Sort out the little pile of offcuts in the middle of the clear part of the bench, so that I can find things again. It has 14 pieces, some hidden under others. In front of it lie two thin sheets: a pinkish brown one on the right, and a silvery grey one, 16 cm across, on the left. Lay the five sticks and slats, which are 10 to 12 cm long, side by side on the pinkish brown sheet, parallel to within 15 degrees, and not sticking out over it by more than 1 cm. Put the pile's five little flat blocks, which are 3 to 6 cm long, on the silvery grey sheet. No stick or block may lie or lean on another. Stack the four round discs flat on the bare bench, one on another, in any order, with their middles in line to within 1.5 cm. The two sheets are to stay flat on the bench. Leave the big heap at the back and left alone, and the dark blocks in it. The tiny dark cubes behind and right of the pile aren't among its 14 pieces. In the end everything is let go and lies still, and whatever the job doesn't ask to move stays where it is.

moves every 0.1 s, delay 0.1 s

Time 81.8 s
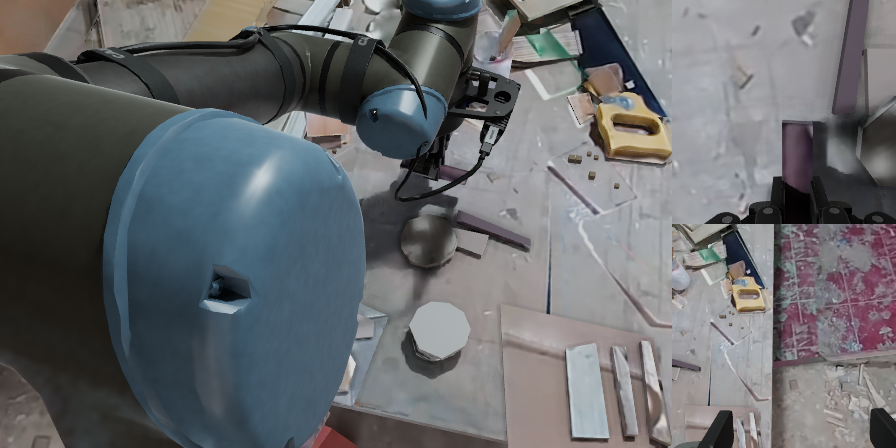C560 R597588301509588546597502476088 L513682370500600500461499408020

L500495501
L500498501
hold
hold
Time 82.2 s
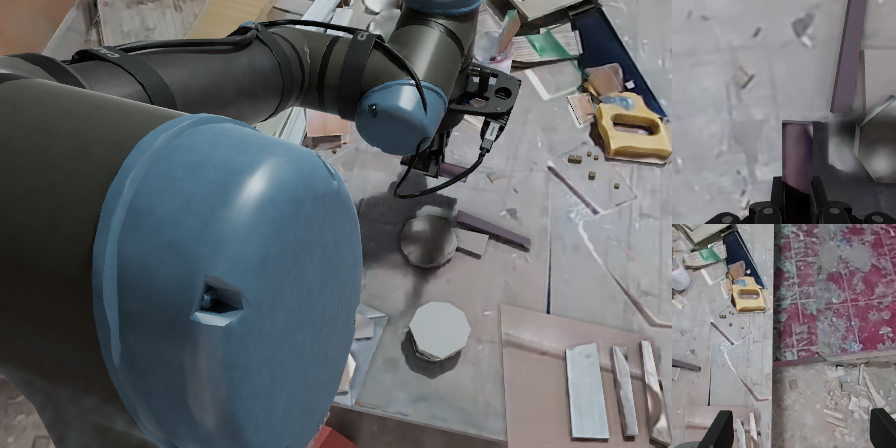C560 R597588301509588546597502476088 L513680370500600500461500408020

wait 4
L502500493500495500490
L505500487500490500490
L514501462500472500490
L521501443500459500490
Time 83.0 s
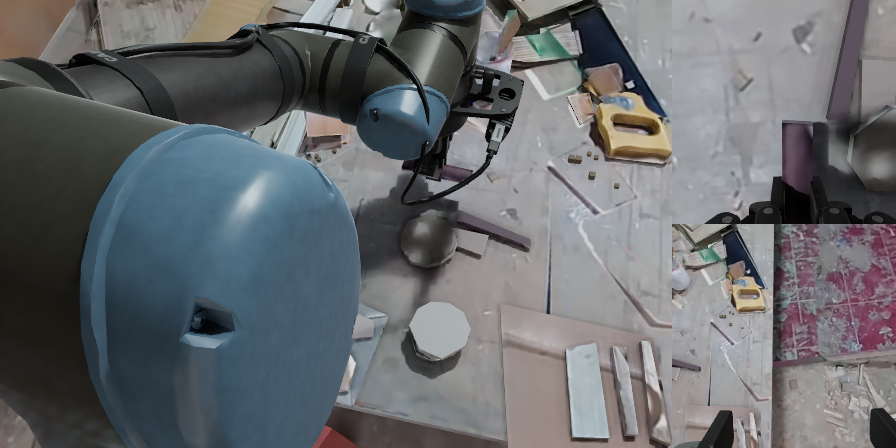C560 R597588301509588546597502476088 L514680367500600500469500405020

L527500424500447500490
L527500422500445500490
L528500420500443500490
L528501421500443500490
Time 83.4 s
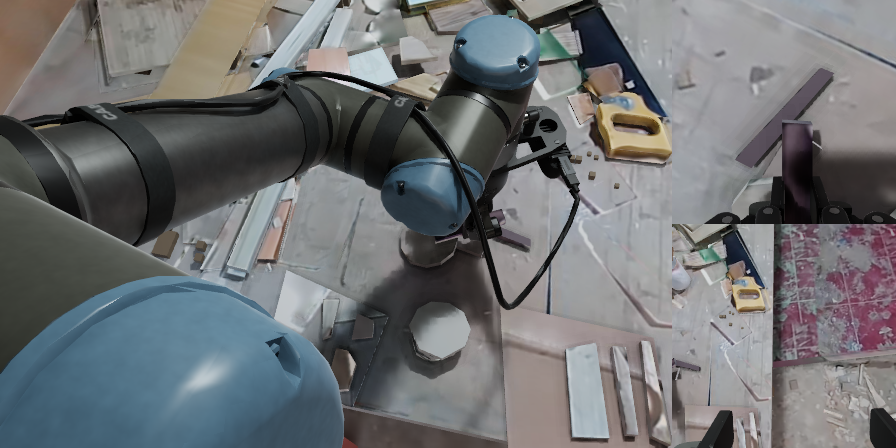C560 R597588301509588546597502476088 L523680342500600500531500405020

L529501420500444500490
L529502420500444500490
L528508422500445500490
L526513425500447500490
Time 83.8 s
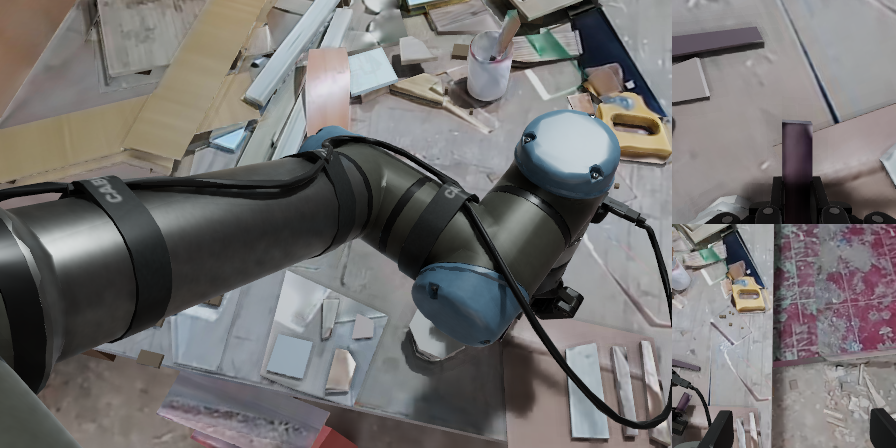C560 R597588301509588546597502476088 L534680313500600500585500448020

L518521446500462500490
L511524465500476501490
L504523487500490501490
L502519493500496501490
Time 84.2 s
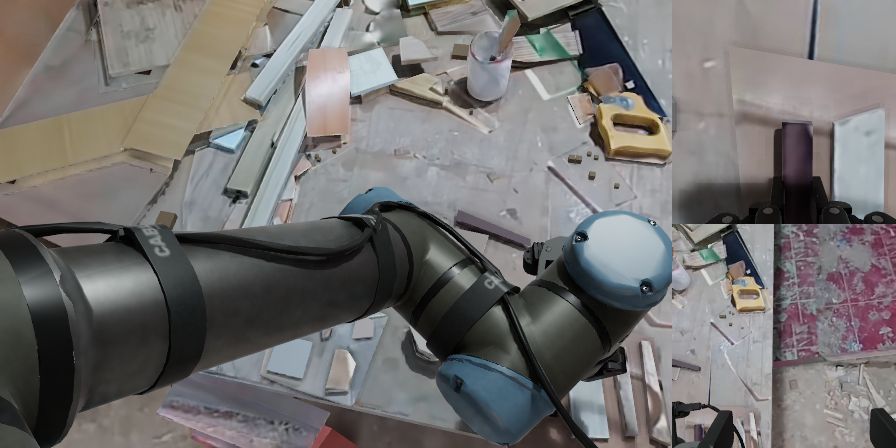C560 R597588301509588546597502476088 L540687295500600500599500489020

L499513499
L499509499
L499504499500500500514
L499503499500500500507
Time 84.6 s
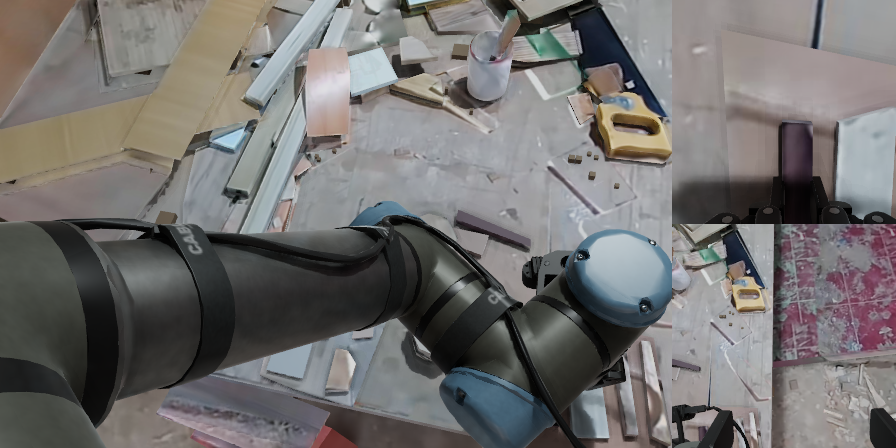C560 R597588301509588546597502476088 L540691295500600500600500491020

L499502499500500500507
L499502499
hold
hold
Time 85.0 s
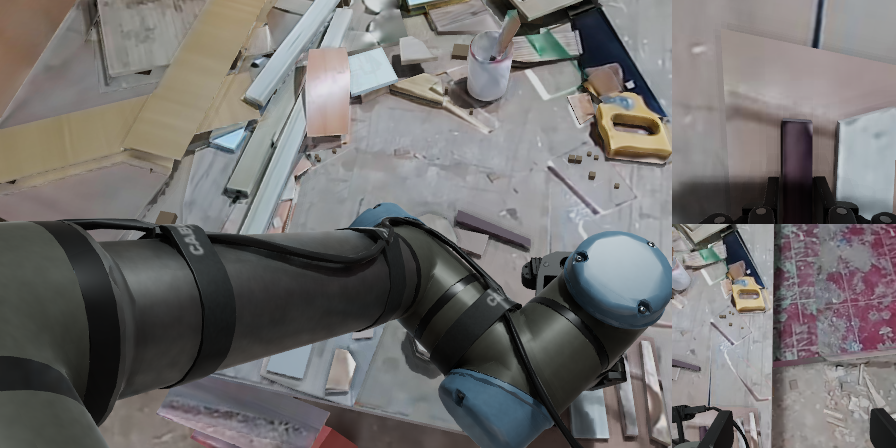C560 R597588301509588546597502476088 L540691295500600500600500491026

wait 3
L500495500
L500491500
L499474503500499500500
L497461506500498499500
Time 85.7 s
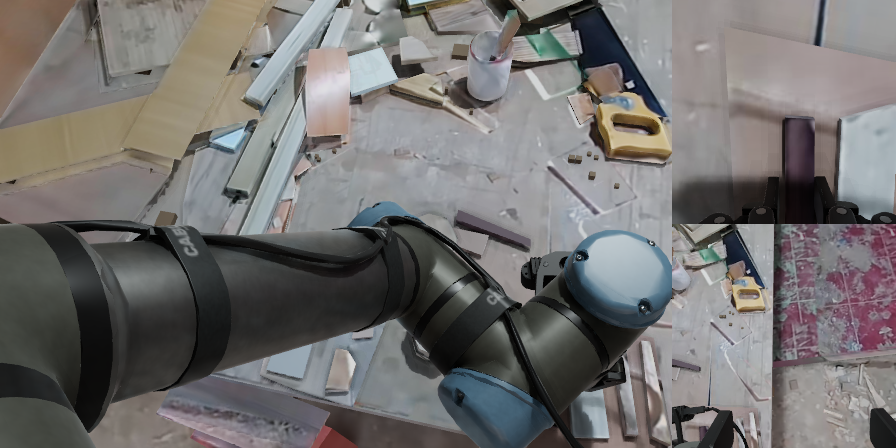C560 R597588301509588546597502476088 L540689294499600500600501491026

L485458526499493498516
L473466542498488497516
L461481561498483496530
L457490566498481495518
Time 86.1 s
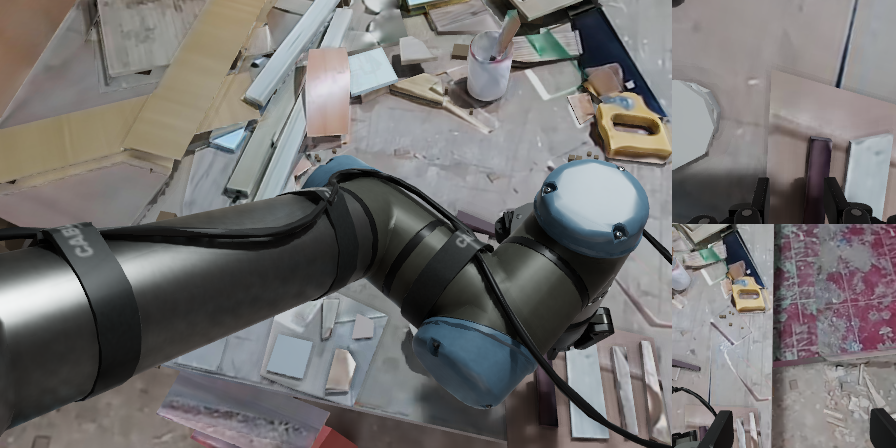C560 R597588301509588546597502476088 L533677304502600498600498501041

L454498571499480494530
L454498571499481494518
L458499564499483495530
L462499558499484495517
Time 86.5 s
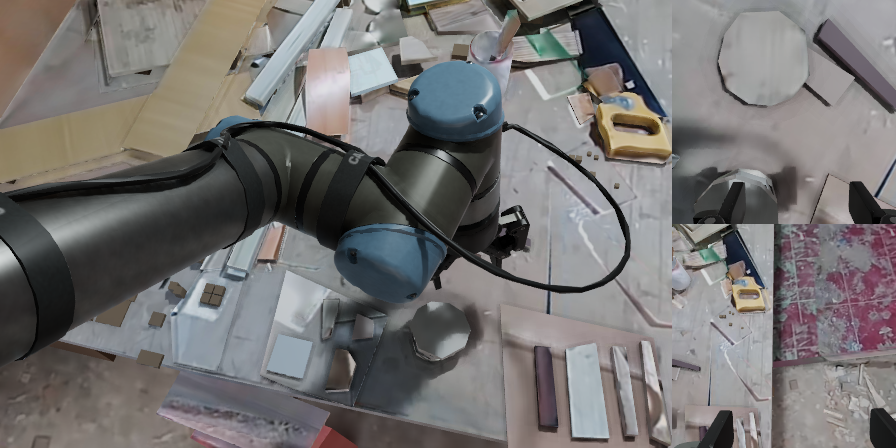C560 R597588301509588546597502476088 L517676329509600498596492525072

L477499536500490497514
L488499520500494498500
L498499505
L499500503
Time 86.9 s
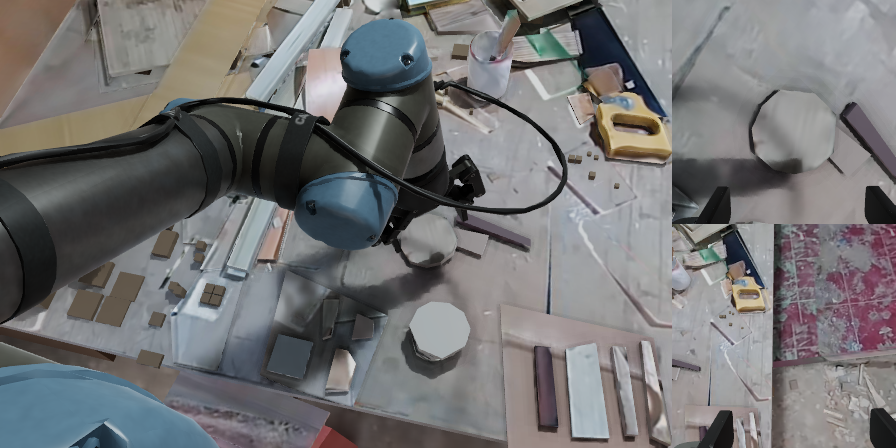C560 R597588301509588546597502476088 L509676341513599499592488536088

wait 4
L499501504
L498503506
L497515512502500500500
L497526515
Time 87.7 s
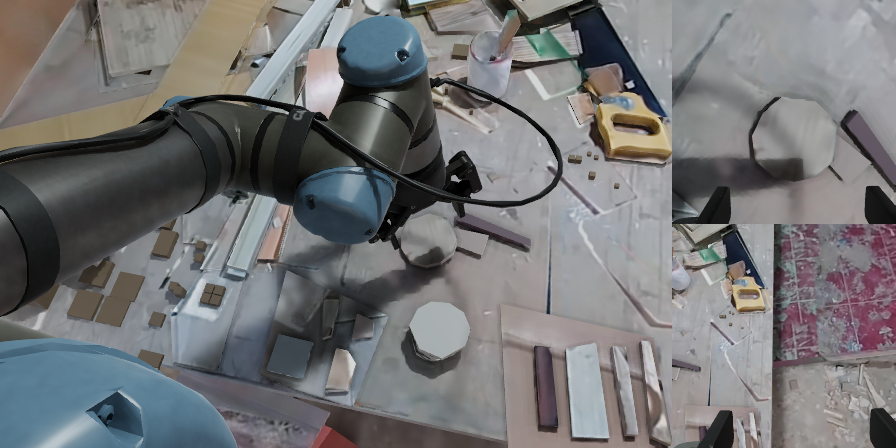C560 R597588301509588546597502476088 L509676343513599499592488537088

L499536512
L501537506
L502531501
L502523499
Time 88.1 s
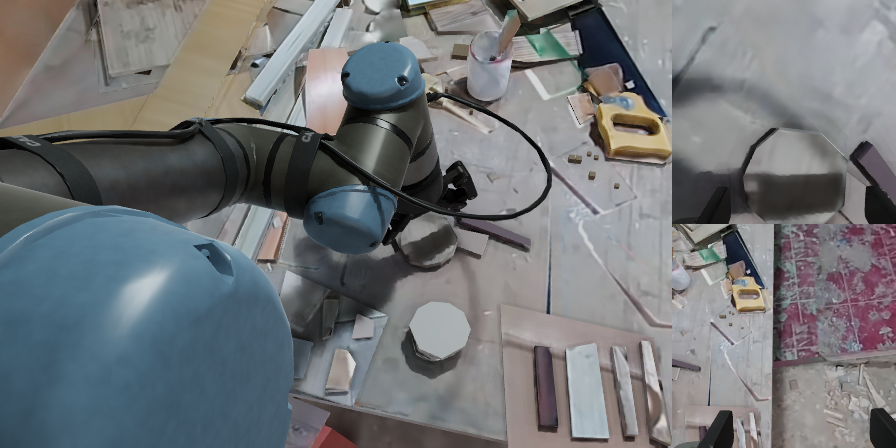C560 R597588301509588546597502476088 L509690347513599500592488537088

L502512499
L501507499
L500503499500500500496
L500502500500500500495
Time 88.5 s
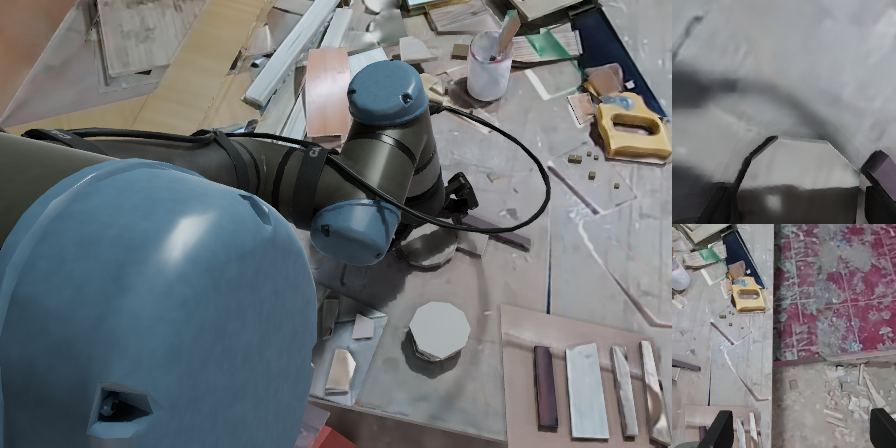C560 R597588301509588546597502476088 L509693347513599500592488536088

L500501499500500500480
L500500500500500500484
L500499500500500500484
L500499500500500500492
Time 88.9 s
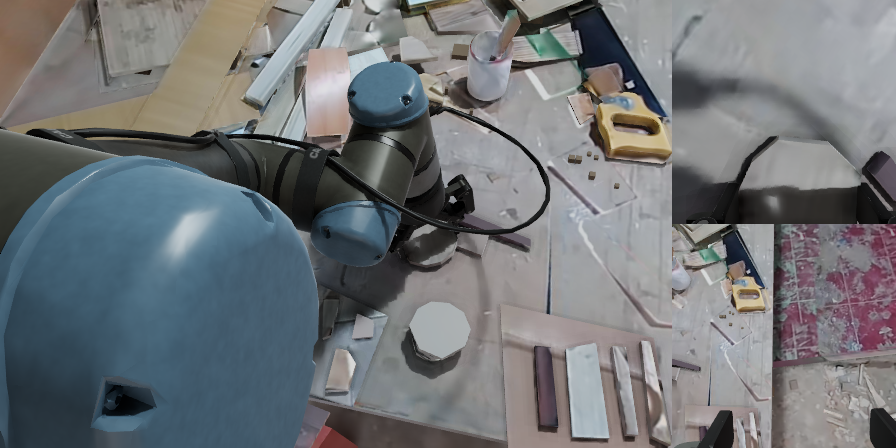C560 R597588301509588546597502476088 L509693347513599500592488536076

L500490500500500500492
L500482500500500500492
L500471501
L500467500
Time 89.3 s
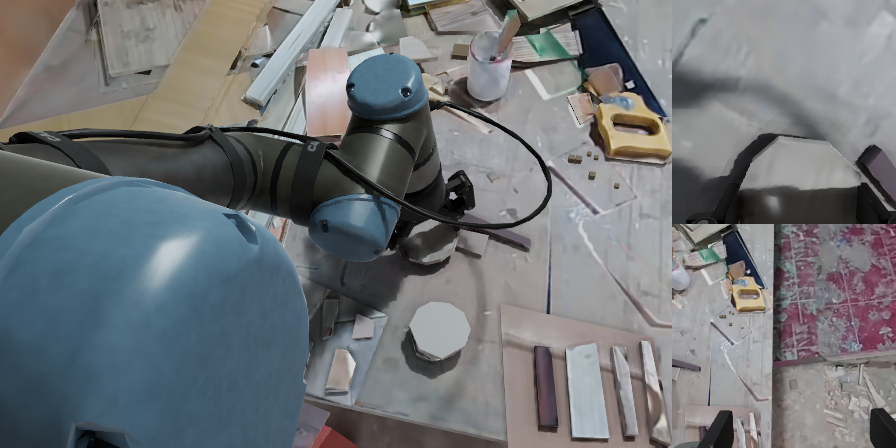C560 R597588301509588546597502476088 L509689346513599500592488536076

L500473501
L500482501
L500494501
L500496501
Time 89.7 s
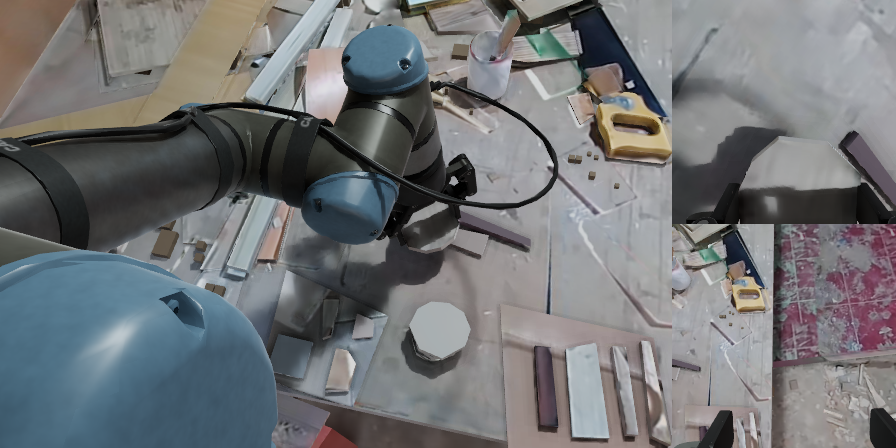C560 R597588301509588546597502476088 L509681346513599500592488536076

hold
hold
L500498493501500501490
L500497486
L501494460500500505490
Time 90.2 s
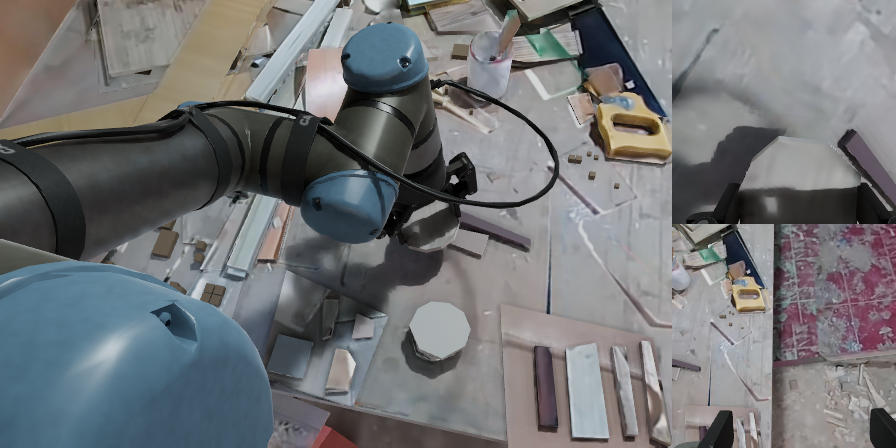C560 R597588301509588546597502476088 L509680344512599501592488536076

L501492440500500507490
L502495424499500509490
L501499424500500508490
L501508445500500506490
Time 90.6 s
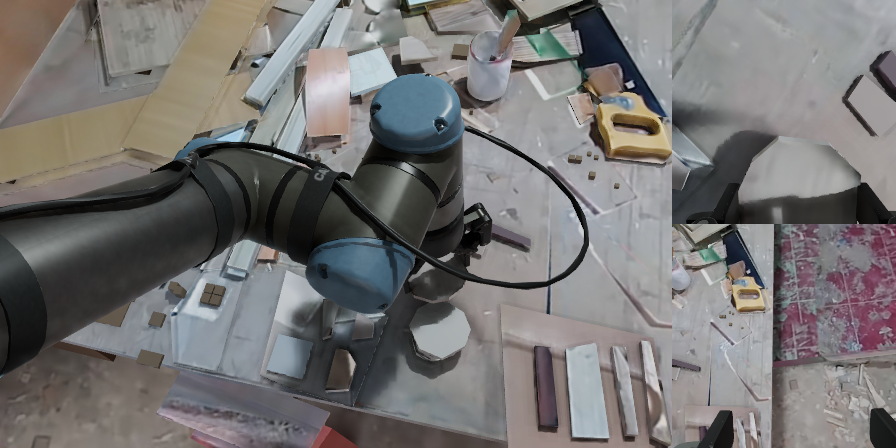C560 R597588301509588546597502476088 L510678324505600500593496536076

L500514465500500504490
L500517488
L500516494
L499511499
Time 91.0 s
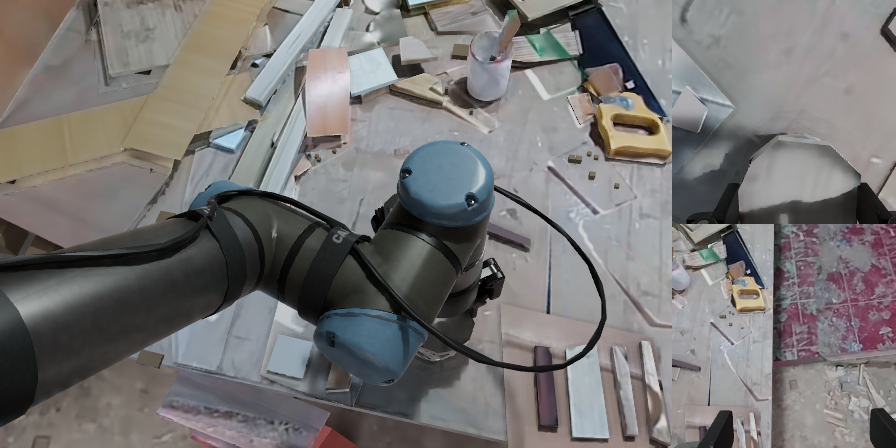C560 R597588301509588546597502476088 L510683312500600500593500536076

L499507500
L499503500500500500514
L500501500500500500507
L500501500500500500507
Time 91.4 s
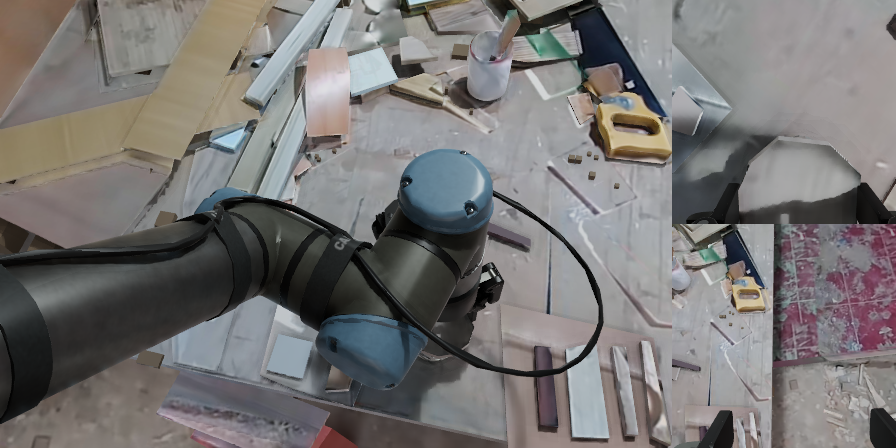C560 R597588301509588546597502476088 L510685312500600500593500536080

hold
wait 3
L500496500
L500492500
L501480503500502500500
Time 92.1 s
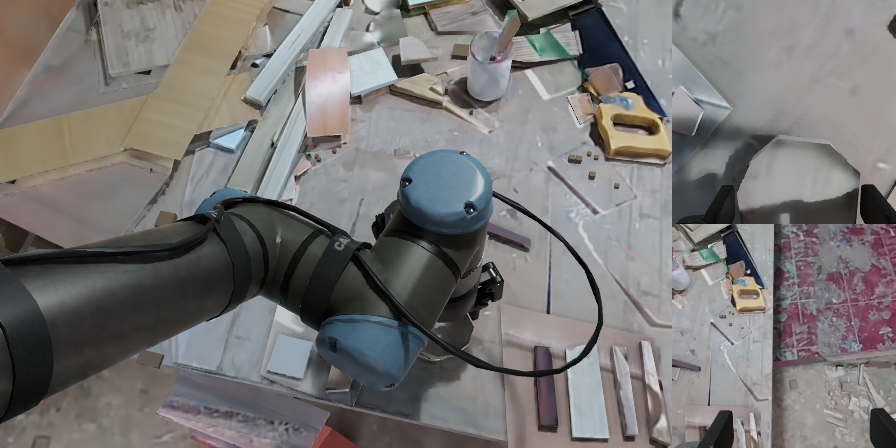C560 R597588301509588546597502476088 L510685312500600500593500536083

L502472506500505500500
L511475528500520500486
L518484547500533500486
L524494566500545500486
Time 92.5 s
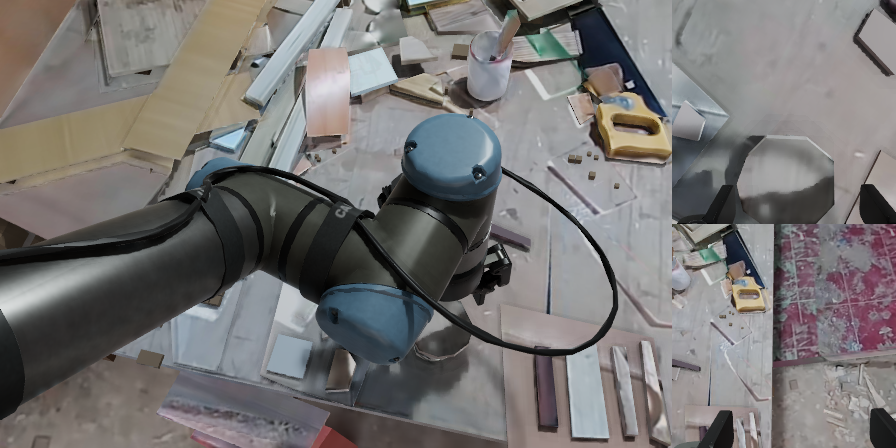C560 R597588301509588546597502476088 L512677318500600500597500523076

L525498568500547500500
L518501552500536500500
L512501532500523500500
L503500511500508500500
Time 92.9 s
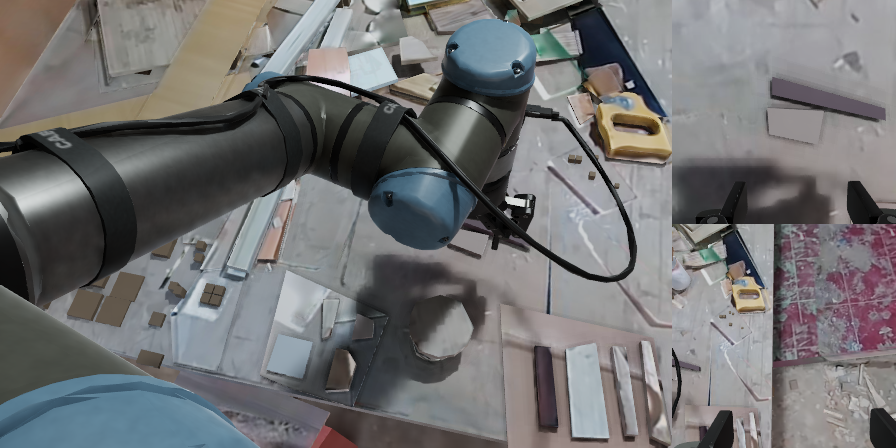C560 R597588301509588546597502476088 L521676339500600500596500473069

L501500505500503500500
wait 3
L500502503
L501504505
L504515511
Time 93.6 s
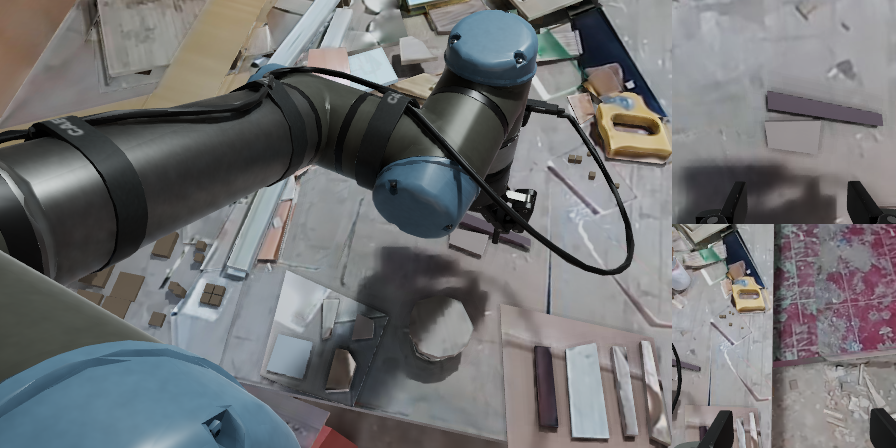C560 R597588301509588546597502476088 L521676341500600500595500468069

L505525514
L504535512
L501537506
L500531501
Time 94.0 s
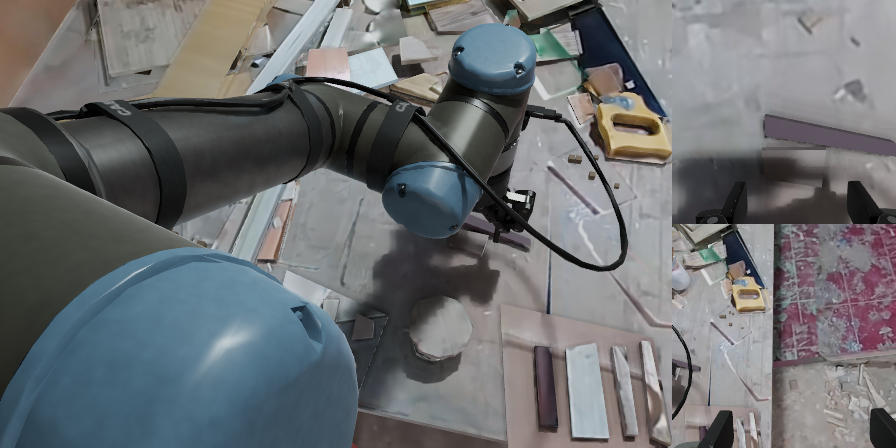C560 R597588301509588546597502476088 L523685345500600500595500469069

L499524500
L500513500
L500508499
L500503500500501501493
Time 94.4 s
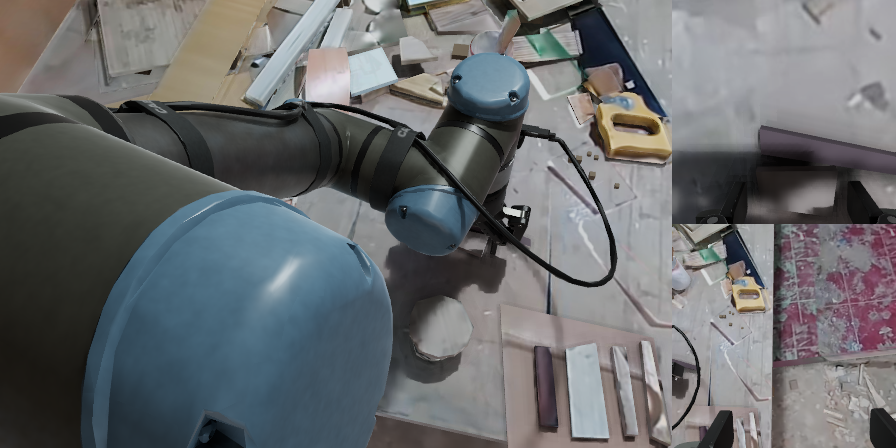C560 R597588301509588546597502476088 L523693345500600500595500469069

L500502500500501501493
L500501500500501500474
L500500499500501500481
L500500499500501500482
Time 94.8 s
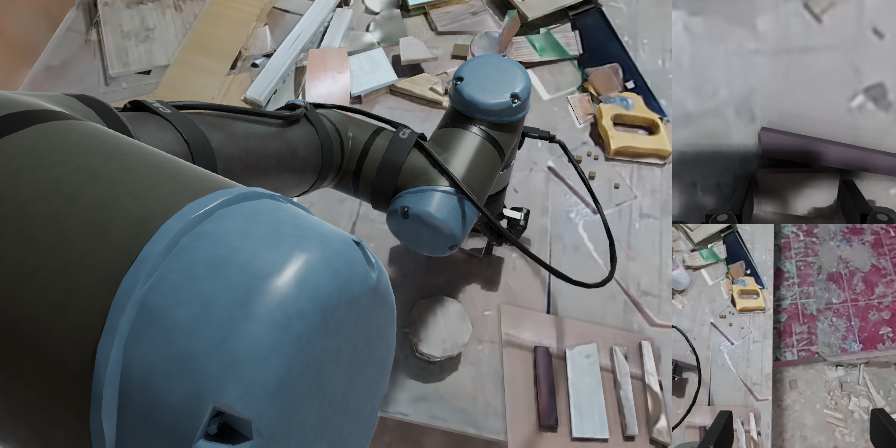C560 R597588301509588546597502476088 L522693345500600500595500468056

L500499500500500500492
L500490500500500500492
L500482500500500500492
L501471500
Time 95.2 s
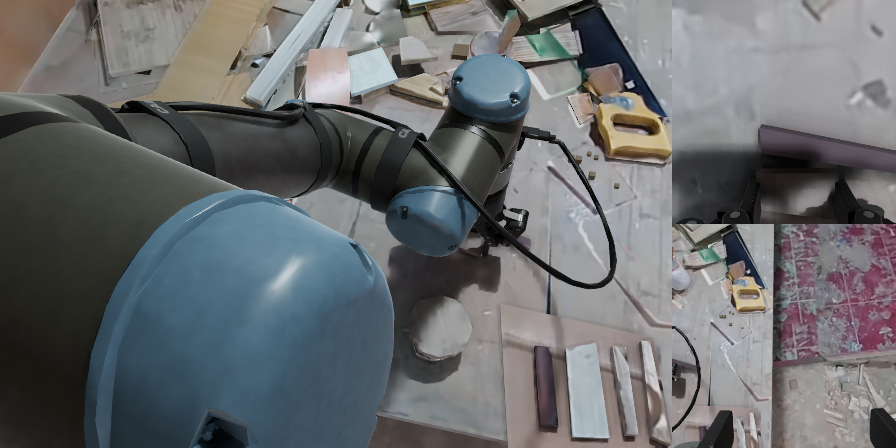C560 R597588301509588546597502476088 L522692345500600500595500468050

L501467501
L501473501
L501482501
L500493500
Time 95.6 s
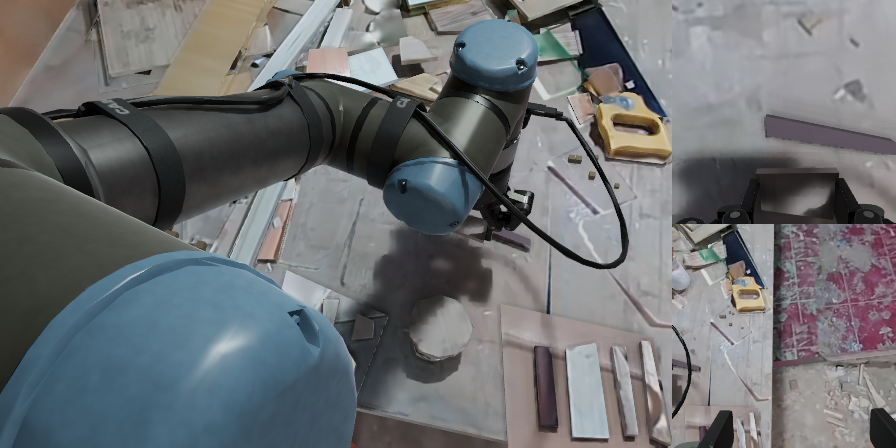C560 R597588301509588546597502476088 L522682345500600500595500468050

L500496501
hold
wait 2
L494500498500505500490
L487500496500509500490
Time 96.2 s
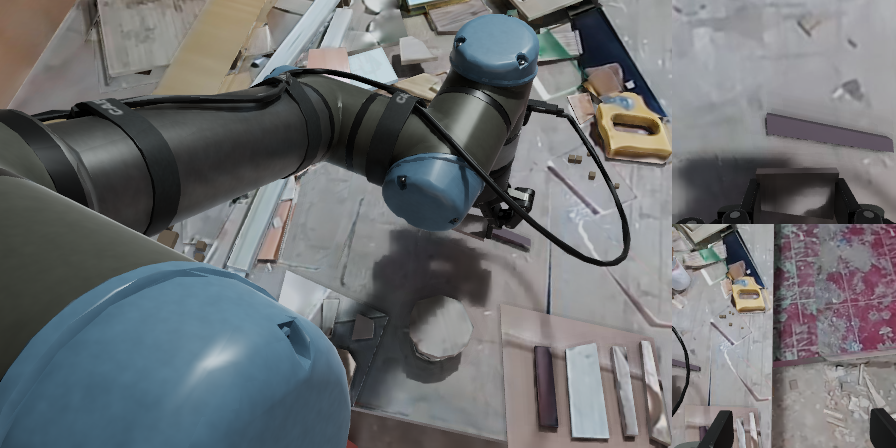C560 R597588301509588546597502476088 L522681345500600500595500467050

L462500488500527500490
L442499482500540500490
L424499476500553500490
L422500475500555500490
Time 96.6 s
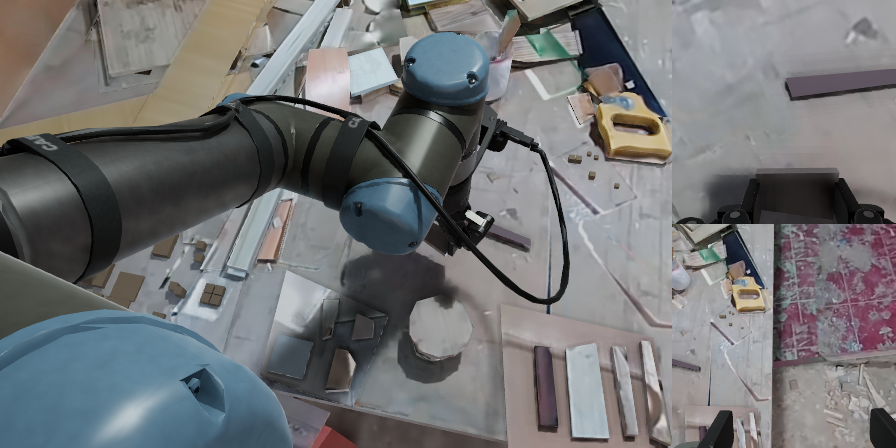C560 R597588301509588546597502476088 L508681340500600500577500436050

L420501475500556500490
L423501476500554500490
L448500484500536500490
L452506484500534500490
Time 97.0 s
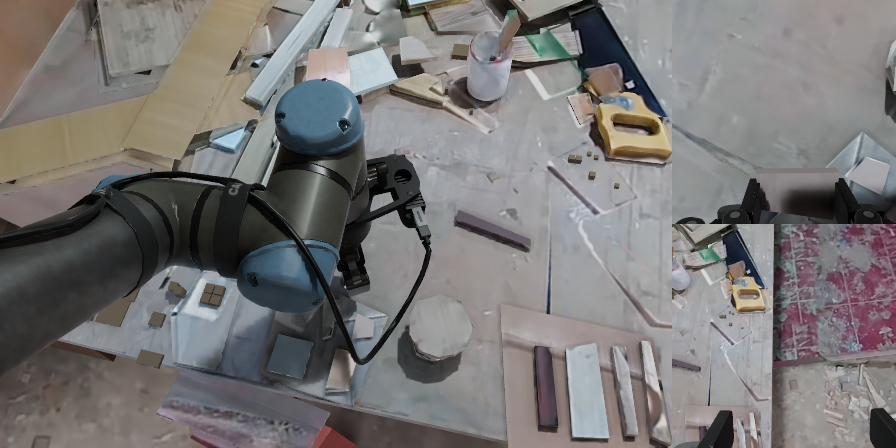C560 R597588301509588546597502476088 L480681332500600500520500402050

L448513483500537500490
L451521484500534500490
L471523491500520500490
L492521497500506500490
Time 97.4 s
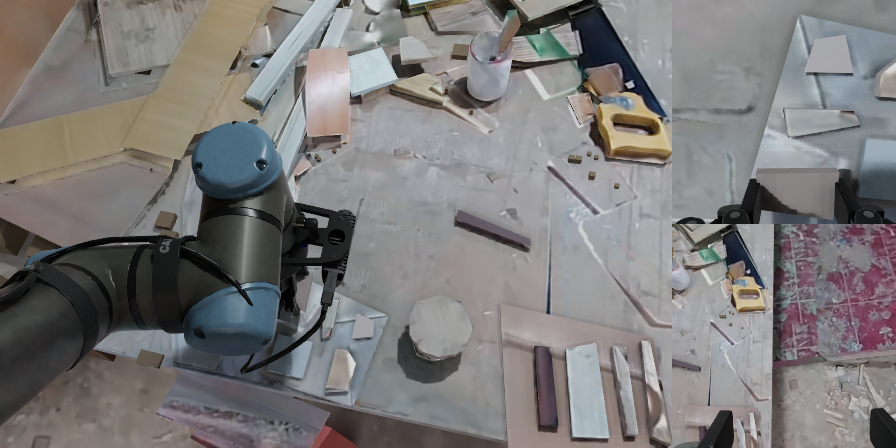C560 R597588301509588546597502476088 L464686326500600500480500402050

L496518498500503500490
L501511500
L500508499
L500503499499500500514
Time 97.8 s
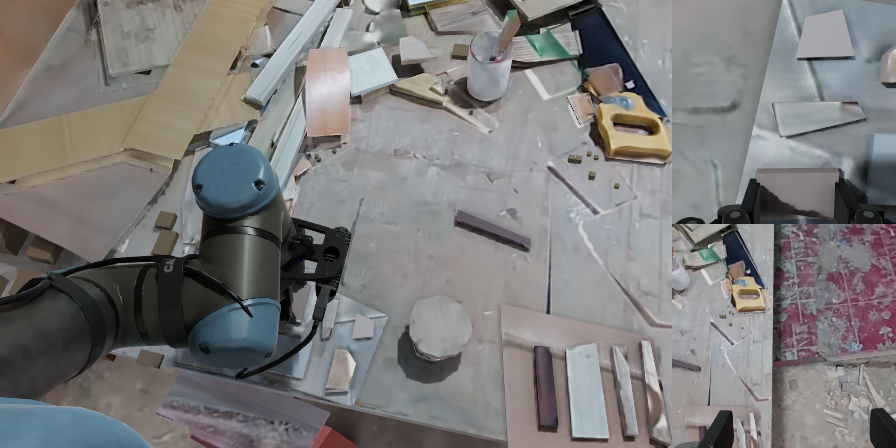C560 R597588301509588546597502476088 L462691326500600501476500403050

L500502499499500500507
L500500499499500500507
hold
hold
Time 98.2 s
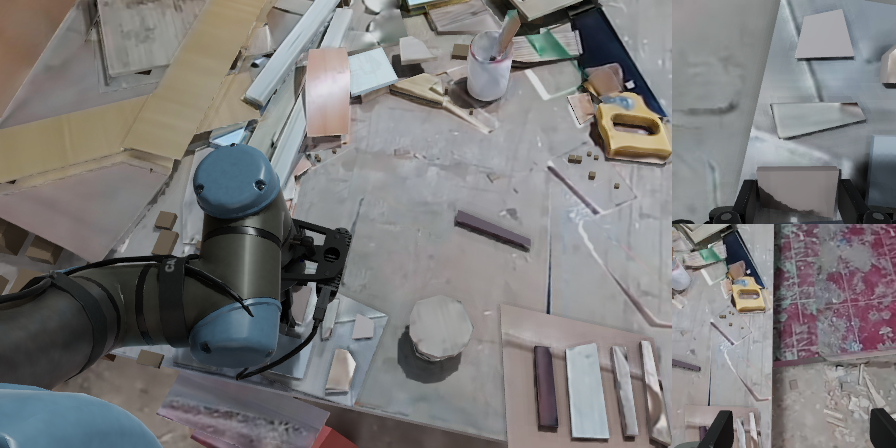C560 R597588301509588546597502476088 L462692326500600500476500403057

hold
hold
L500496500
L500491500
L503474502
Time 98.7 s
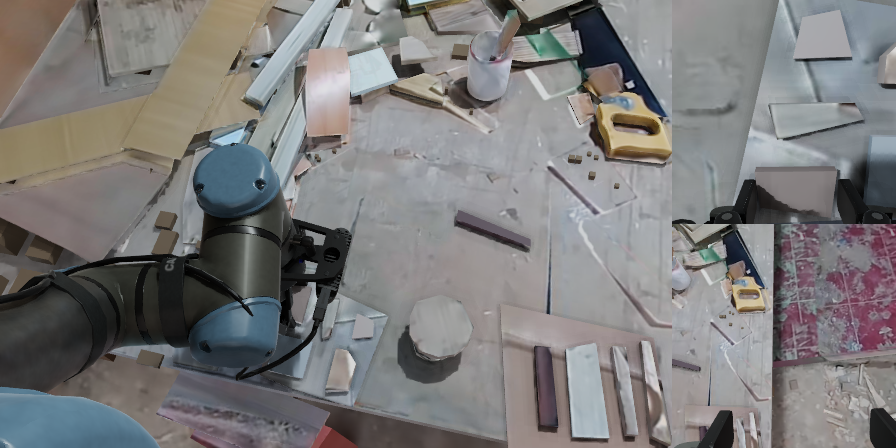C560 R597588301509588546597502476088 L462691326500600499476499403057

L506461503501501500500
L527456512501503500486
L546463519500505500486
L567479528500507500473
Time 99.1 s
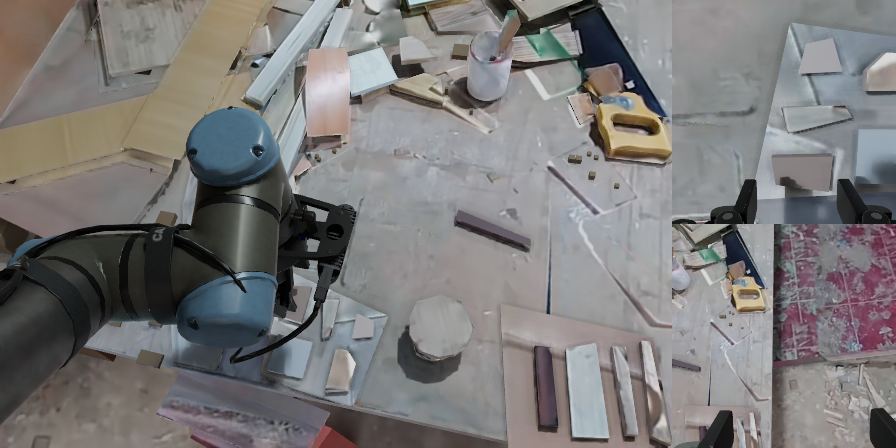C560 R597588301509588546597502476088 L467679328500600500473500404050

L573491530500508500487
L578501531500509500488
L578500532500509500500
L578501531500508500500
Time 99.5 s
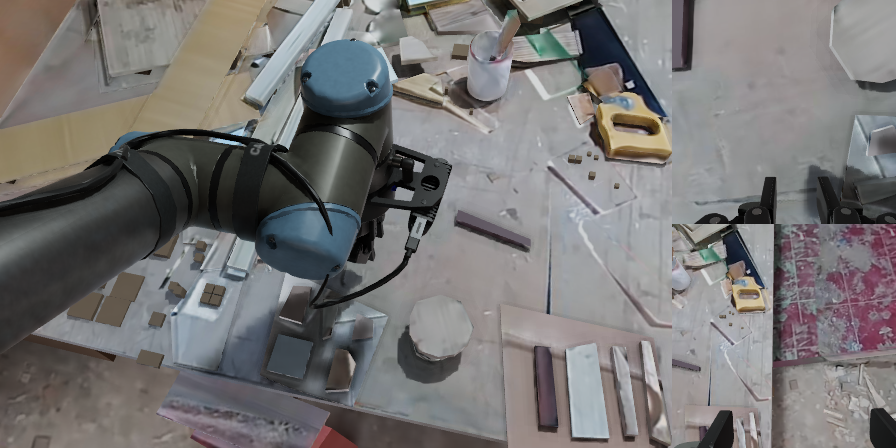C560 R597588301509588546597502476088 L494674339500600500463500407030

L578501532500508500500
L568501527499507500500
L557501523499506500500
L533501513500503500500
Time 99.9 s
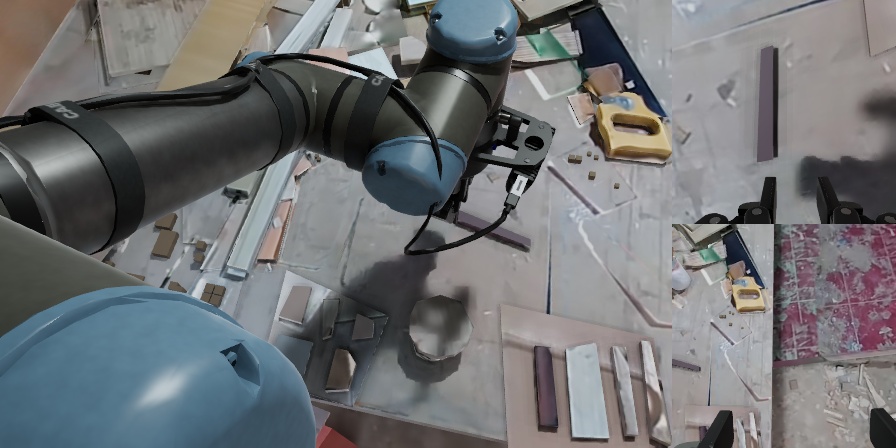C560 R597588301509588546597502476088 L520674350500600500454500411030

L517502506
L502501500
hold
hold
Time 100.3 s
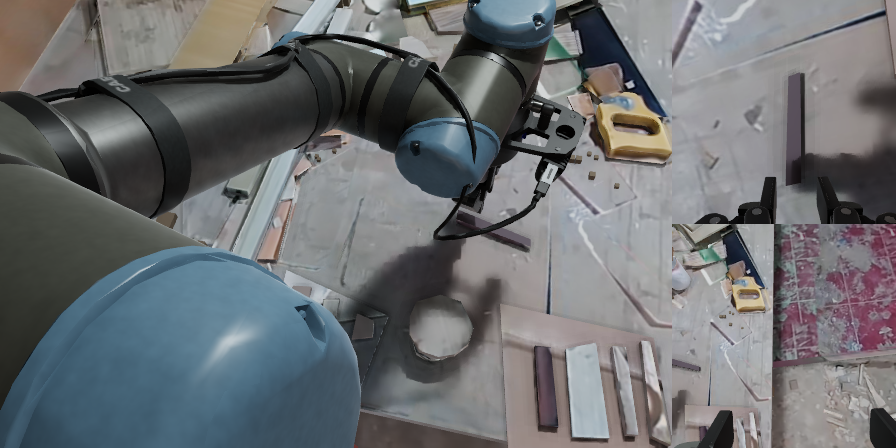C560 R597588301509588546597502476088 L526675353500600500452500412030

hold
L503503498
L506505496
L512516493
L515526491
L511536493
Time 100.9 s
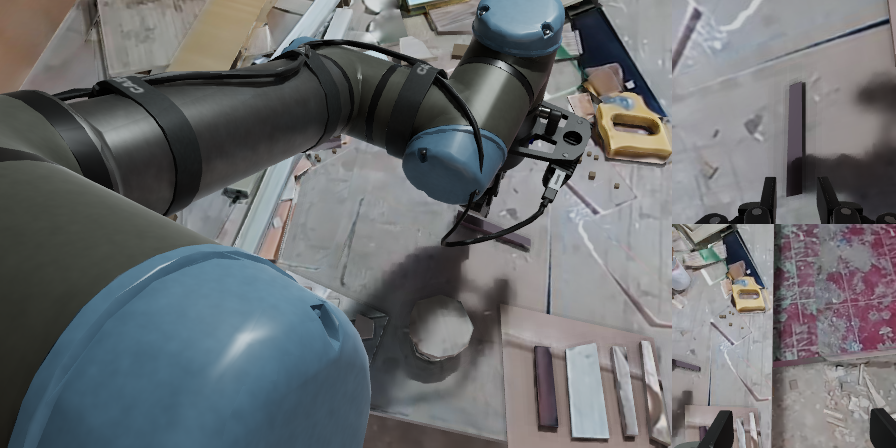C560 R597588301509588546597502476088 L529678351500600500452500412030

L505539496
L500532499
L500524498
L500513499
